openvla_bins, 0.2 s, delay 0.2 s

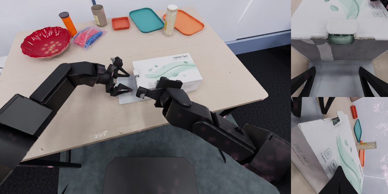R 53 -55 485, -22 -56 80, 25 -83 -51, 0. L -75 -63 561, 81 14 57, 20 85 -49, 78. Base. Camera 491, -1 -50 -87

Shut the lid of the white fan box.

128 128 128 128 128 128 0 114 132 126 128 128 128 232 128 128 128
